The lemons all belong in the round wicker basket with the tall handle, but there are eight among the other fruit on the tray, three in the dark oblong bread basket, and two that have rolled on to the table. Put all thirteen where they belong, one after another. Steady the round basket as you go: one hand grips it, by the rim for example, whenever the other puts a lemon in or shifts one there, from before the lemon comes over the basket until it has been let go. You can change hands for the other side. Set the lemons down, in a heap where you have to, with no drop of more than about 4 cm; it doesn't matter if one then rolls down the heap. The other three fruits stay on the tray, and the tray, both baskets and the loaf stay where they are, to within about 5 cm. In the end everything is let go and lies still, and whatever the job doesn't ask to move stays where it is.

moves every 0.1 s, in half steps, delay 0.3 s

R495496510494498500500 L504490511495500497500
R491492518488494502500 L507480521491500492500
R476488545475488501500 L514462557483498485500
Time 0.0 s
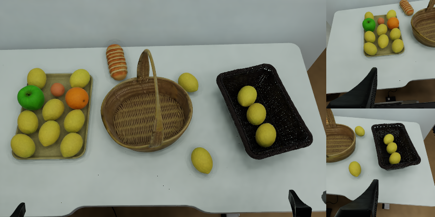C562 R576634280497563578599493509100 L427636272503563578600504493100

R463478570469484501500 L521446588477496480500
R447488597463482501500 L530448623473494475500
R434500611458478501500 L538460641471492474500
R423526616458480499500 L545486656471490474500
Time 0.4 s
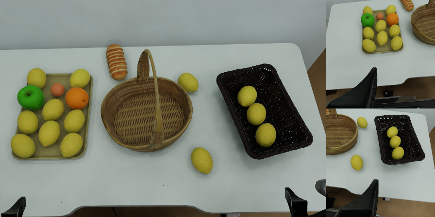C562 R573635284494575566599495515100 L428632278505571570600499494100

R420544618458484494500 L551508662469488476500
R412568605462484493495 L552536660471486480494
R409584596462486493495 L556556657471486482494
R410604579465486490491 L559580647471484482481
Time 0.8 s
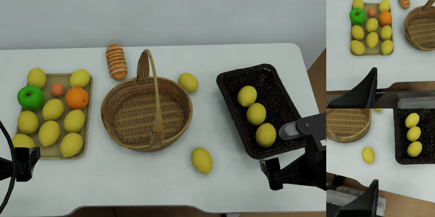C562 R561640301488590541596500529100 L434630301512583555599486500100

R410618568467488489493 L560594638472484484484
R416630552472490490489 L562612623475484487472
R420638540474490489492 L562624610476484489479
R436638524478492490493 L559638595478484490469
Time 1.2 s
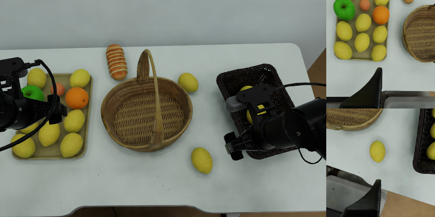C562 R548658313493598516593501537089 L442643325514591538597480511080

R448634514482494491500 L557646583479484492479
R466604511491496497500 L554646565481484493485
R476576512 L550642551486486494494
R485538513 L538612534492490496500
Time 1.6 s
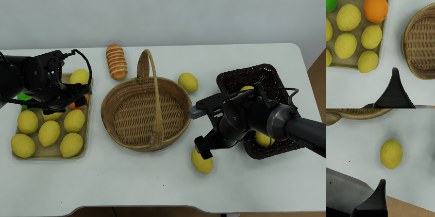C562 R537684316501600498590500543079 L451669341515596523595480523039

R489516512 L531582524497492497500
R494504506 L520542517
R495502504 L513516515
R495502506 L510502512
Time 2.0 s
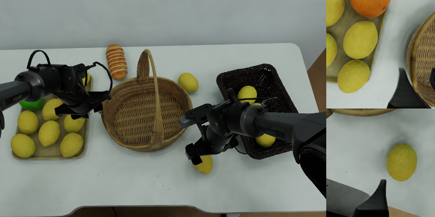C562 R535690317501600498590500543079 L456687345515597517594481528035

R497502505 L509500510
R497502503 L509500508
R497500503 L509502508
L506502506
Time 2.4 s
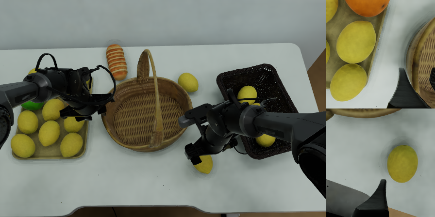C562 R535691317501600498590500543079 L456688345515597517594481528035

L503502503
L503500501
hold
hold
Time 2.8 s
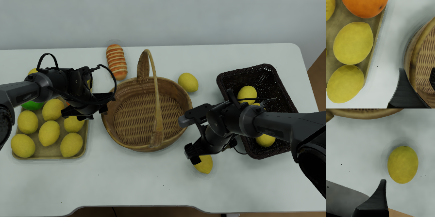C562 R535691317500600498590501543079 L457689346515597518593480529035

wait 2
R497516503499502498500 L503514503
R495532504 L507528508
R495558504500504500500 L511542509
R494578506 L513548508
R497576505 L511542507
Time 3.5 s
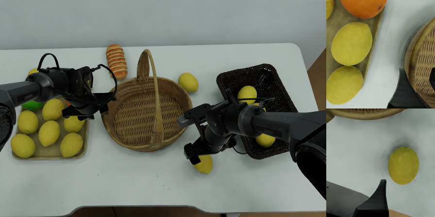C562 R534694317501600498590500543079 L458691347515597518593480530035

R500568500 L508532506
R501548497 L506516505502502499471
R503536495 L503508503502502499471
R503522495499502498460 L501502504502502499485
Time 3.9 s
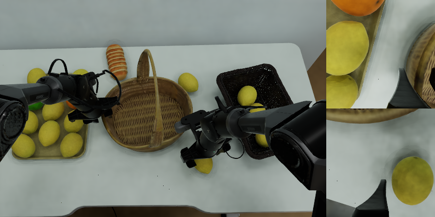C562 R533705319500600498591500542079 L459698347515597518593480530035

R505514494499502498460
R505506494497502499474
R505504494497502499485
R505504494499502498486
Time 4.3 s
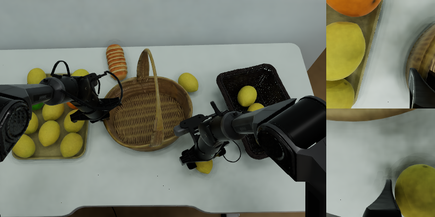C562 R533709318500600499591500542054 L460699348516597519593479530007

R505504496499502498486
R505504494
R503504497
R503504497
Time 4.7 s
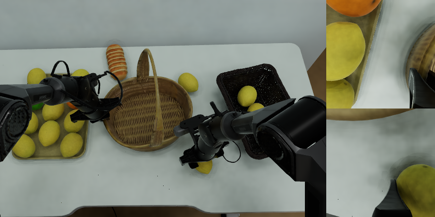C562 R533709318500600499591500541054 L460699348516597519593479530007

R503502497
R503502497
R503502497
R503502497
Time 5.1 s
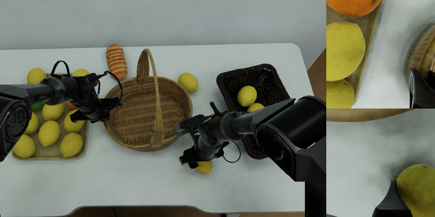C562 R533709318500600499591500541054 L460699348516597519593479530007

R503502497
R503502497
R503486495
R503470495498500501490
R504434507495498506490
R503398524493496513490
R495378558491490524490
R483374587487486531490
R458390607490472535490
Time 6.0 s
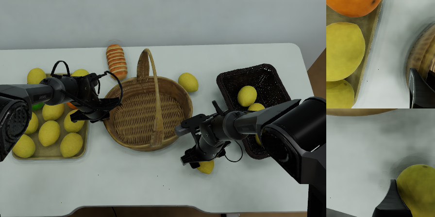C562 R534704319500600497591502542054 L460699348516597519593479529007

R441406611493462532490
R419442603499448523490
R408470594505440515490
R417508575511438501490
